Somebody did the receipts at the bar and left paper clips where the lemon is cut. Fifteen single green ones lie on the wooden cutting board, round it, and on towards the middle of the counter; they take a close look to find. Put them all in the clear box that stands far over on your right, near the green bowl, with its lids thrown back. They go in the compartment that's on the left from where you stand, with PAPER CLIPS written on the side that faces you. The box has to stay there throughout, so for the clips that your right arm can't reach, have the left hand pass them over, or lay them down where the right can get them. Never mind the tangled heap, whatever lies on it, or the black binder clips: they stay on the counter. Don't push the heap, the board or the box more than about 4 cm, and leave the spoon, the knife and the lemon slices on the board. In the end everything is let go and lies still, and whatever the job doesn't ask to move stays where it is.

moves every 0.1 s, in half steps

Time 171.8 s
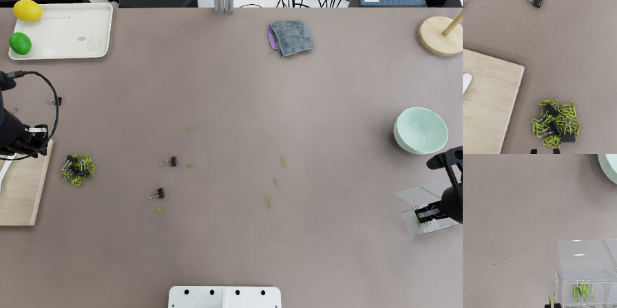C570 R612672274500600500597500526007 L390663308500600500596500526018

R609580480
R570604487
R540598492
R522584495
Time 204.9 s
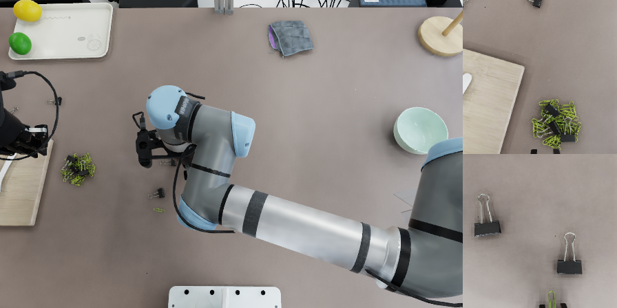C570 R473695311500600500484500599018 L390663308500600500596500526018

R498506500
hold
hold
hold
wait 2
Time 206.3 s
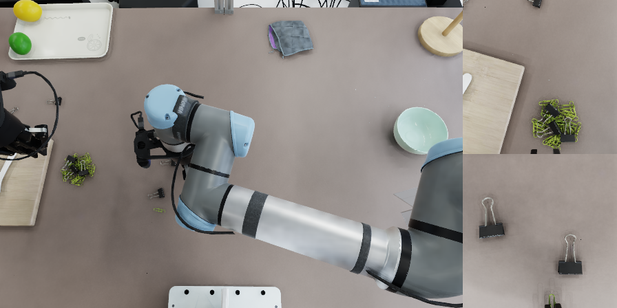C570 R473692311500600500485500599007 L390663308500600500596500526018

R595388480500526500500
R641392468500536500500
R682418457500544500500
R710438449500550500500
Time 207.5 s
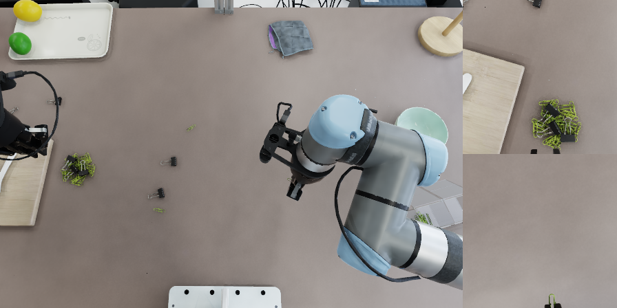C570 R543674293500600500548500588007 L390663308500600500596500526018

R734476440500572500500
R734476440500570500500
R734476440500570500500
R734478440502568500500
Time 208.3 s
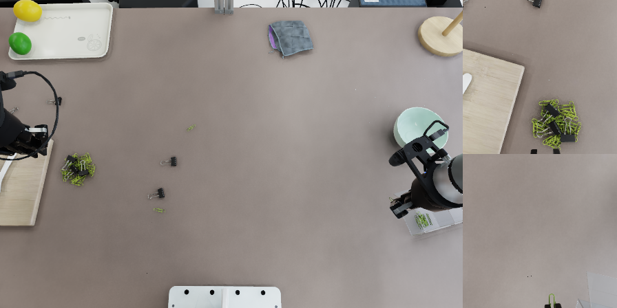C570 R600671279500600500587500549007 L390663308500600500596500526018

R702512446500550500500
R674540453500546500500
R623578467500534500500
R581608479500526500500
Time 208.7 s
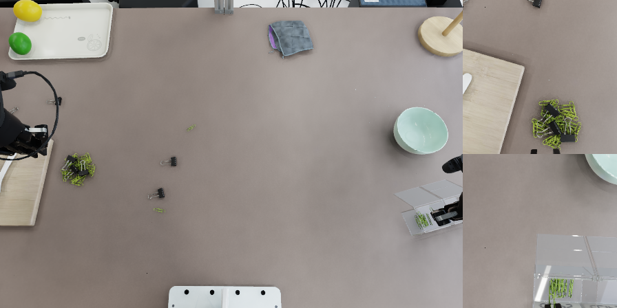C570 R621675274500600500595500531007 L390663308500600500596500526018

R545604486500516500500
R524590493500508500500
R510562496
R504538498
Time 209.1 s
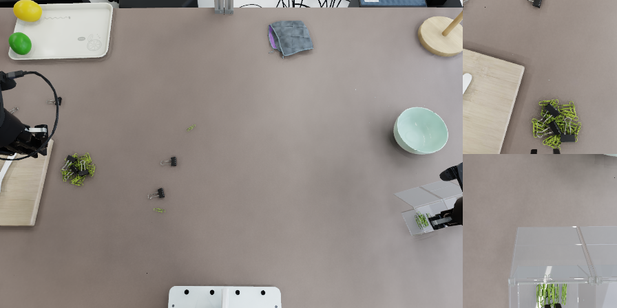C570 R625686273500600500596500526007 L390663308500600500596500526018

R500520500
R500508500
hold
hold
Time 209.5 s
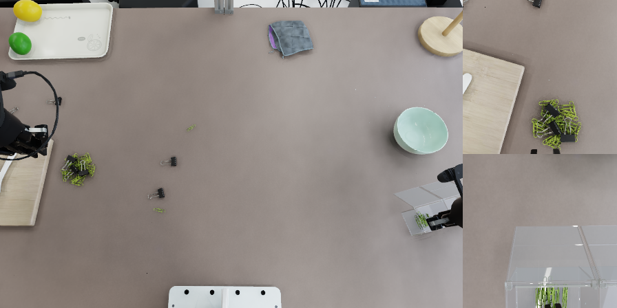C570 R625688272500600500596500526007 L390663308500600500596500526018

hold
hold
R498498500500500500511
R498496500500500500511
R498482500500500500511
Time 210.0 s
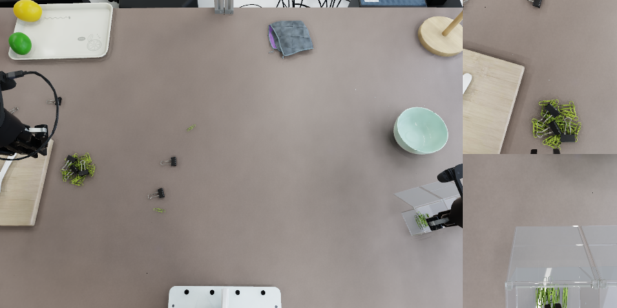C570 R625688272500600500596500526012 L390663308500600500596500526018

R500466500500500500511
R498430502500502500500
R498398502500504500500
R465392515500510500500
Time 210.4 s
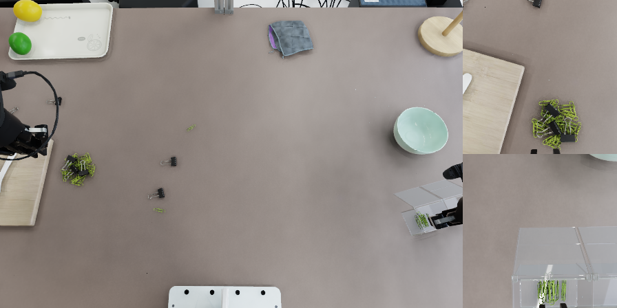C570 R624681273500600500597500526018 L390663308500600500596500526018

R431396529500516500500
R384424547500522500500
R344452562500528500500
R317476574500532500500
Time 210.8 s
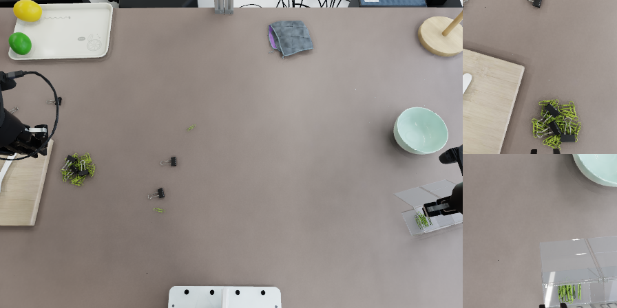C570 R612671278500600500598500518018 L390663308500600500596500526018

R301492580500536500500
R293502582500538500500
R289508583500540500500
R289512585500542500500
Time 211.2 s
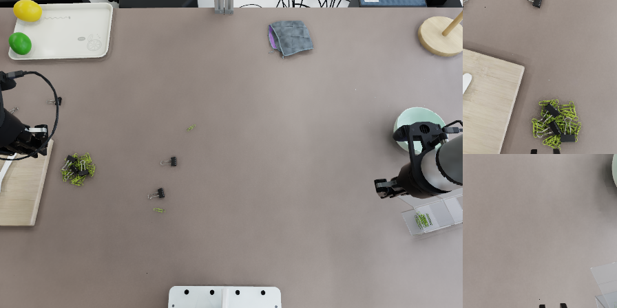C570 R588671288500600500600500502018 L390663308500600500596500526018

R287514585500544500500
R287514585500546500500
R287514585500546498500
R287514585500548498500
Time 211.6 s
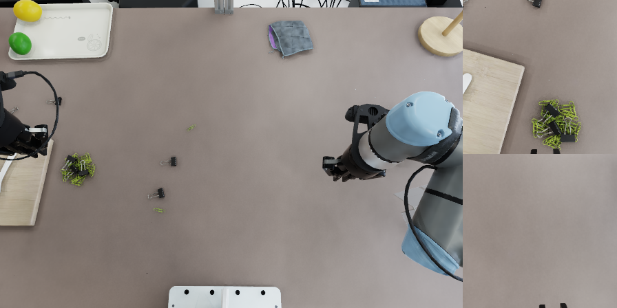C570 R562673298500600500599500484018 L390663308500600500596500526018

R287514583500548498500
R287514583500548500500
R287514583500548500500
R287514585500548500500
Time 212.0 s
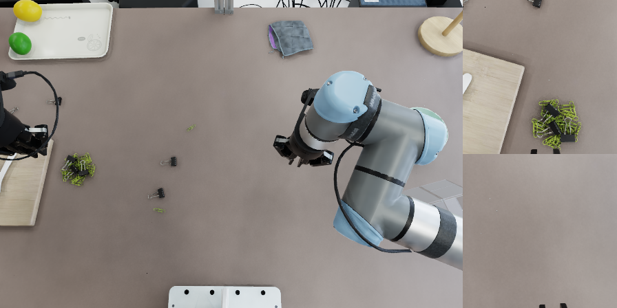C570 R537674308500600500593500464018 L390663308500600500596500526018

R287514585500548500500
R287512585500548500500
R287512585500548500500
R287512583500546500500
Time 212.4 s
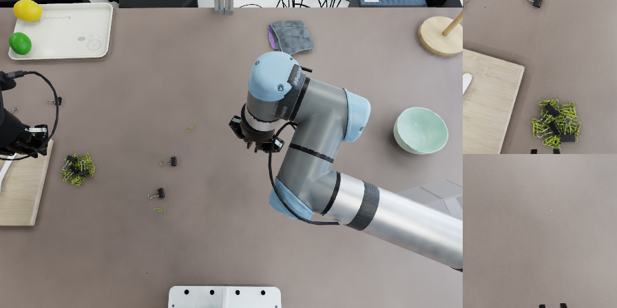C570 R511676319500600500584500446018 L390663308500600500596500526018

R287514583500544500500
R289518583500542500500
R293522580498540500500
R317530572498536500500
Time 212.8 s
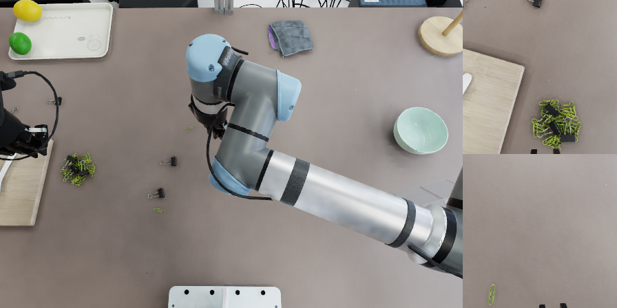C570 R489678328500600500575500434018 L390663308500600500596500526018

R340538563500534500500
R384542543500530500500
R421542529500528500500
R453532516500520500500
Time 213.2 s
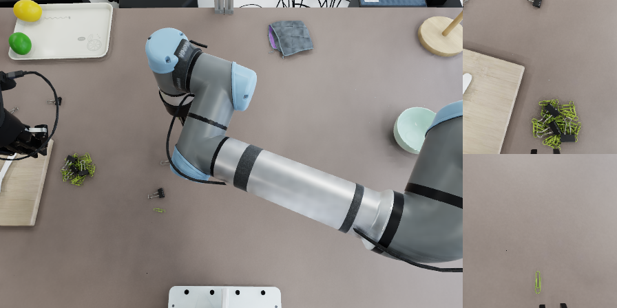C570 R470683335500600500564500423018 L390663308500600500596500526018

R474522507500514500500
R488514502500508500500
R494508500
R496504500
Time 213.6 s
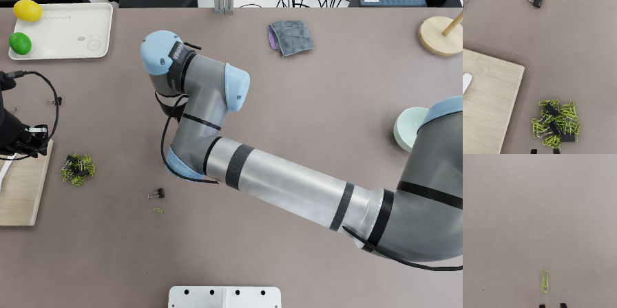C570 R468685336500600500560500420018 L390663308500600500596500526018

hold
hold
hold
hold
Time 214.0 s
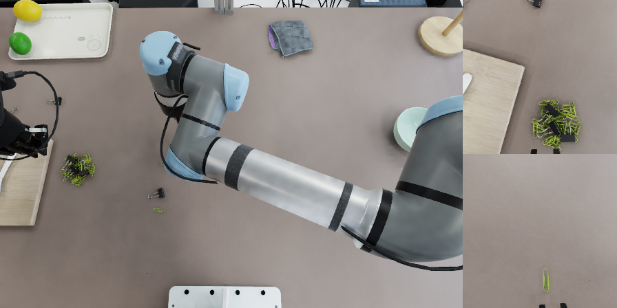C570 R468685336500600500560500420018 L390663308500600500596500526018

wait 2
R506514506
R510528512
R515542517
R517552521
R515550519
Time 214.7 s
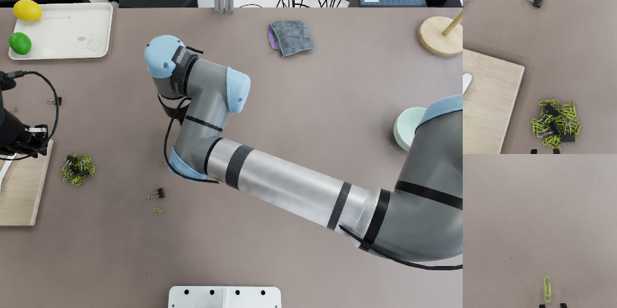C570 R469690337500600500560500420018 L390663308500600500596500526018

R513544517
R509534514
R506524510
R504516506
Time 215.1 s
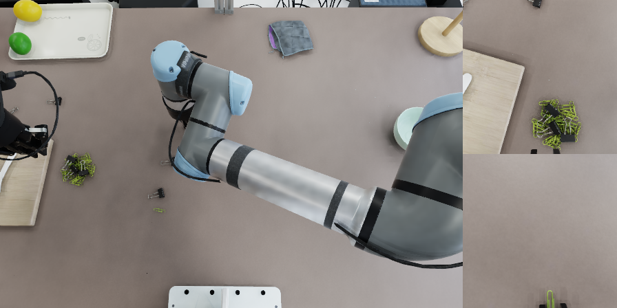C570 R470695339500600500560500420018 L390663308500600500596500526018

R502510504
R502504502
hold
hold
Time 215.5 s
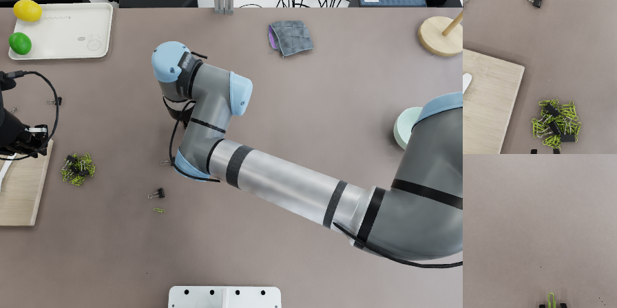C570 R470695339500600500560500420018 L390663308500600500596500526018

hold
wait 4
R502502502500498500489
R502502502500500500489
R502502502500498500489
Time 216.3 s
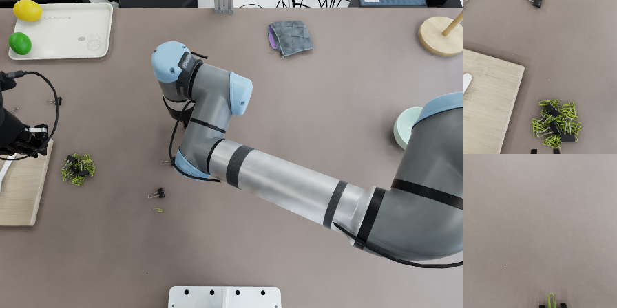C570 R470695339500600500560500420014 L390663308500600500596500526018

hold
R502484500
R502466500
R520428493500494498500
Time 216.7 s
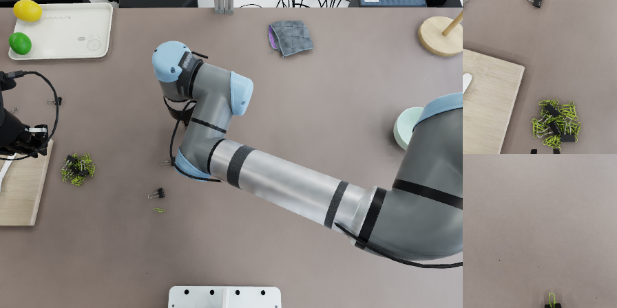C570 R471695339500600500561500420007 L390663308500600500596500526018

R533392487500488500500
R583388467500480500500
R626392447500474500500
R667416429500470500500
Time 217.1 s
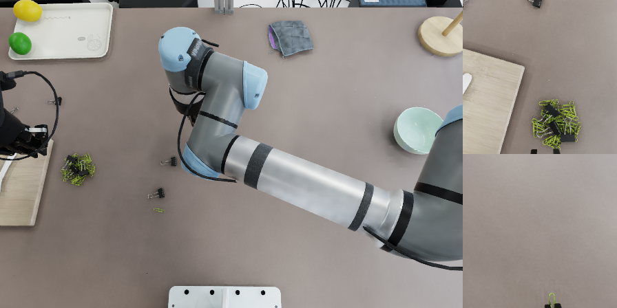C570 R479682336501600500566499425007 L390663308500600500596500526018

R693438418500466500500
R709456411500462500500
R716466407500458502500
R718472407500454502500
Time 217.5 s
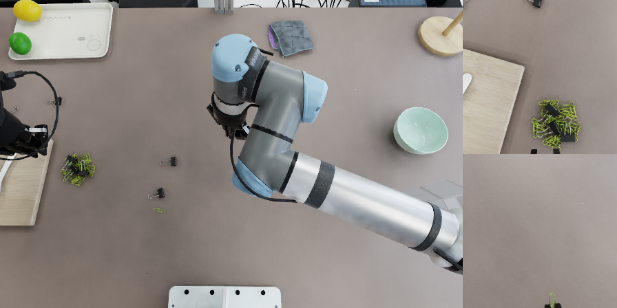C570 R503677325501600500577499436007 L390663308500600500596500526018

R718476405500452502500
R718478405500450500500
R718478405500450500500
R718478407500448500500
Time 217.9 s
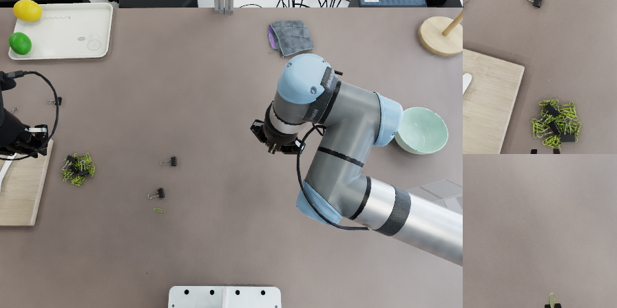C570 R530675314501600500588499453007 L390663308500600500596500526018

R718478407500448500500
R718478407500446502500
R716478407500446502500
R716480407500446502500
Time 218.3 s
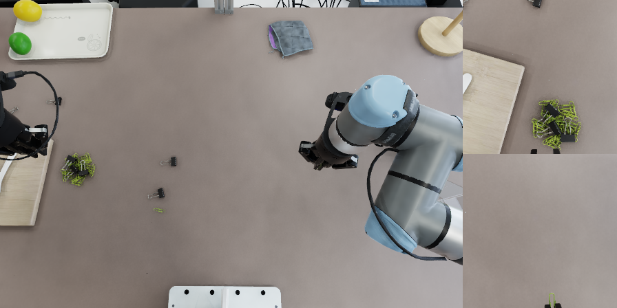C570 R557673303501600500596499474007 L390663308500600500596500526018

R716480405500448502500
R716480405500450500500
R716480405500450500500
R716478407500452500500
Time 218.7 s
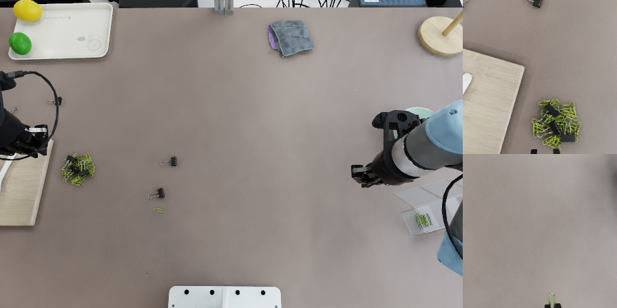C570 R584672292501600500600499495007 L390663308500600500596500526018

R714478407500454502500
R714482407500458502500
R712488407500460502500
R685518418500464502500
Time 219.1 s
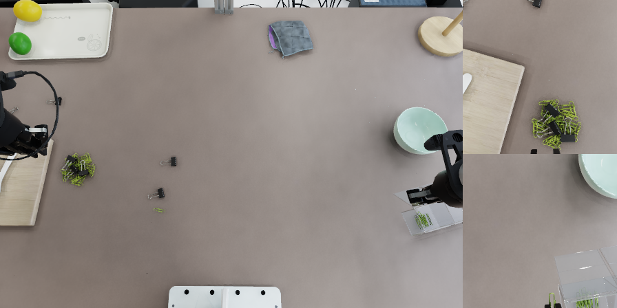C570 R610670281500600499599500513007 L390663308500600500596500526018

R659546429500466502500
R610582451500474500500
R571610469500482500500
R539606482500488500500
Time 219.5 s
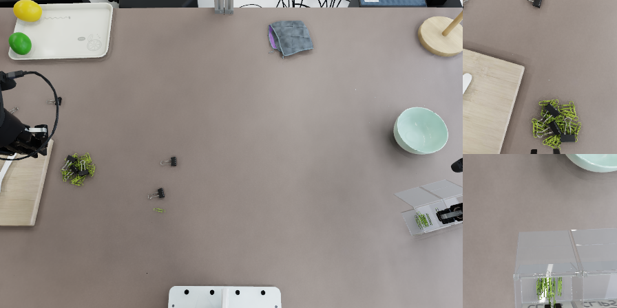C570 R625678274500600500597500524007 L390663308500600500596500526018

R518592491500494500500
R506564496
R500540498
R498522500
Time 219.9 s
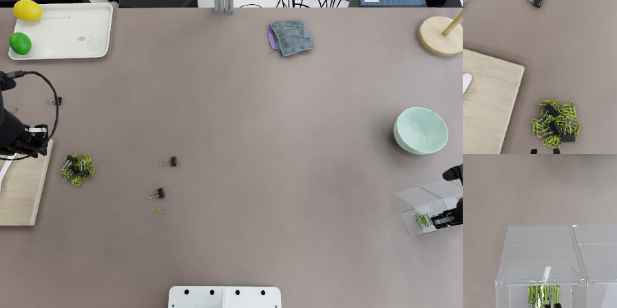C570 R627687273500600499597500526007 L390663308500600500596500526018

R496510500
R496504502
R496502502
R496500502
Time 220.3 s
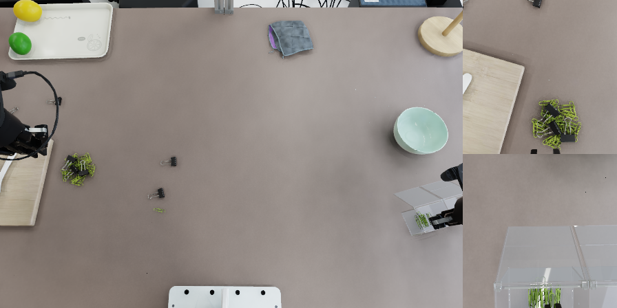C570 R627688273500600500597500526007 L390663308500600500596500526018

hold
hold
hold
hold
hold
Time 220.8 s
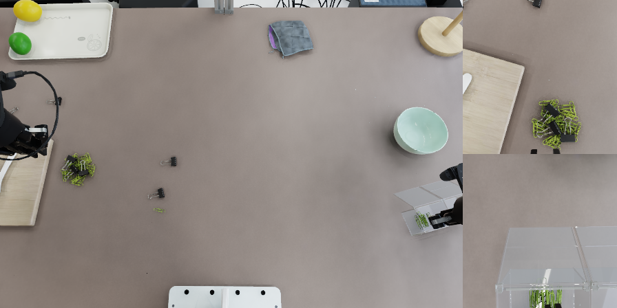C570 R627688273500600500597500526007 L390663308500600500596500526018

R500498498500500500511
R500496500500500500511
R500480500500500500511
R502468500500500500511
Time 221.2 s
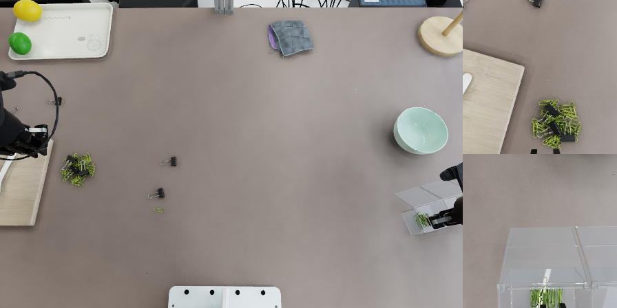C570 R627687273500600500597500526017 L390663308500600500596500526018

R500432500
R498400500500496500500
R462394502500492500500
R428396501500486500500
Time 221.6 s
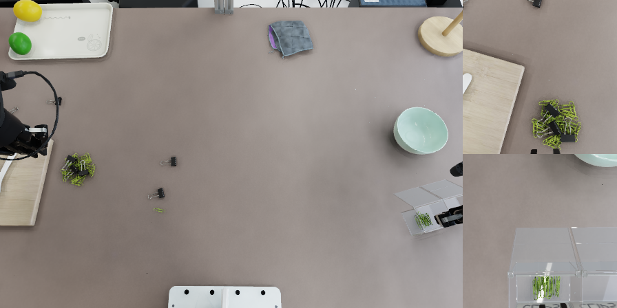C570 R625677273500600500596500527018 L390663308500600500596500526018

R376426503500480500500
R336452505500476500500
R304478506500472500500
R286494507500468500500
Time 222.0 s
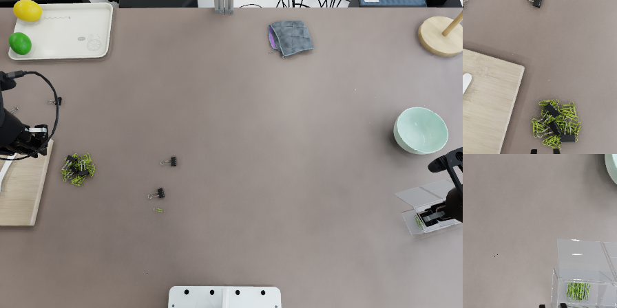C570 R611671274500600499594500535018 L390663308500600500596500526018

R276504507500466500500
R272508505500464500500
R270512505500462500500
R270512505500460500500
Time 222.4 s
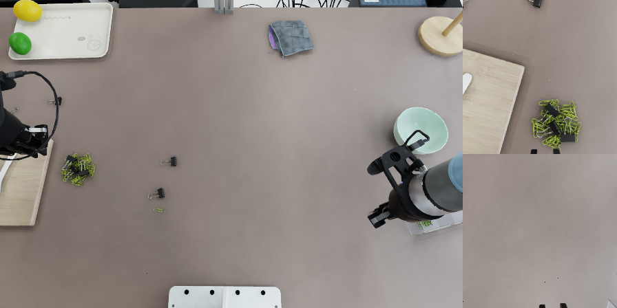C570 R581671275500600500587500549018 L390663308500600500596500526018

R272516505500458500500
R272516505500456500500
R272516505500456500500
R270516505500456500500
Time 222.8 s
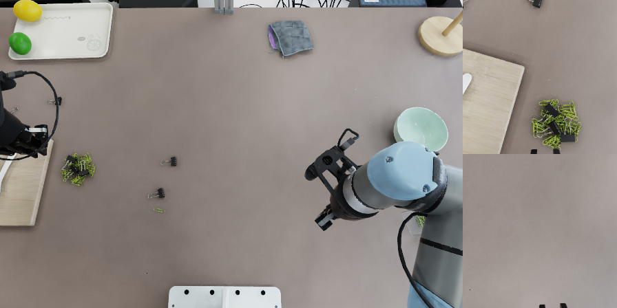C570 R554673276500600500577500564018 L390663308500600500596500526018

R270514505500456500500
R270514505500456500500
R270514505500456500500
R270514505500456500500
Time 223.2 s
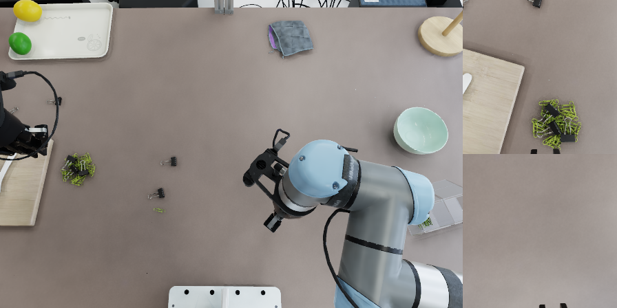C570 R527675277500600500564500577018 L390663308500600500596500526018

R270514505500456500500
R270514505500456500500
R270514505500458500500
R270514505500460500500
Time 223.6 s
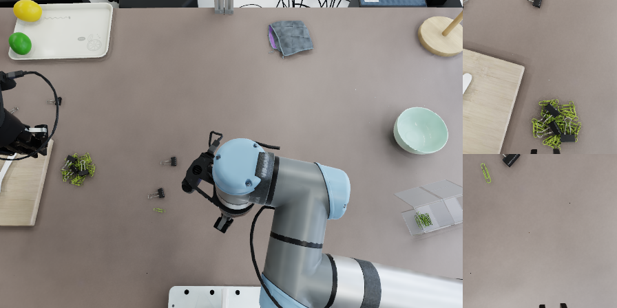C570 R503676278500600500551500586018 L390663308500600500596500526018

R274518505500462500500
R276522505500464500500
R302532504500466500500
R326540503500468500500
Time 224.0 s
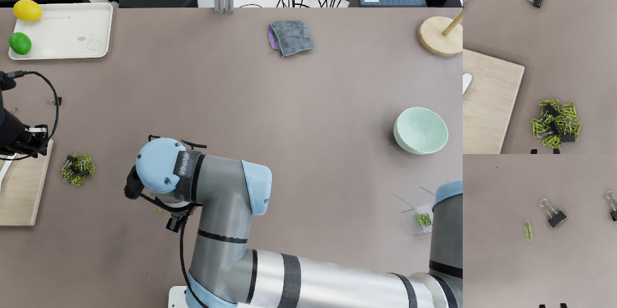C570 R476679279500600500537500593018 L390663308500600500596500526018

R374542501500472500500
R412544500500474500500
R448534498500480500500
R470524499500486500500
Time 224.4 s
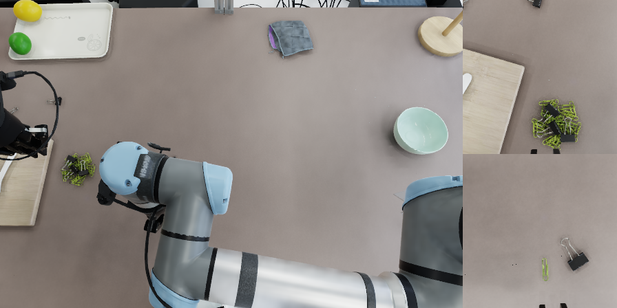C570 R461684280500600500525500597018 L390663308500600500596500526018

R484514499500492500500
R490506498
R494504498
R496502496
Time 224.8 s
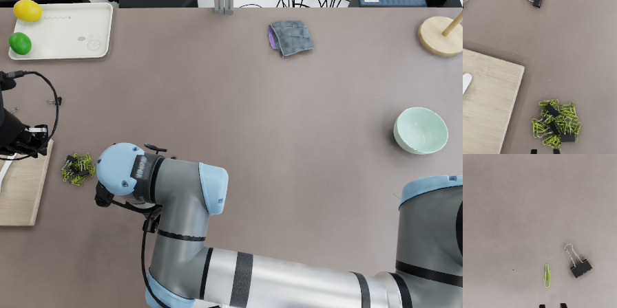C570 R460685280500600500523500597018 L390663308500600500596500526018

R496502496
hold
hold
hold
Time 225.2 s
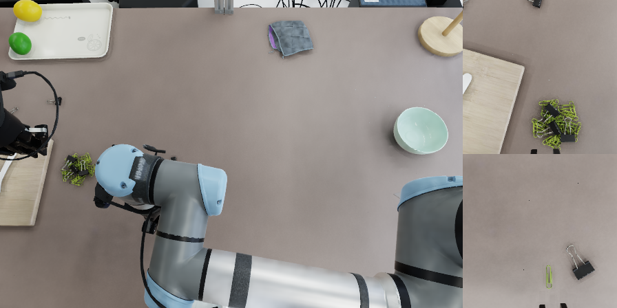C570 R459685279500600500523500597018 L390663308500600500596500526018

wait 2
R494512504
R484526505
R476542507
R470552507
R476550507
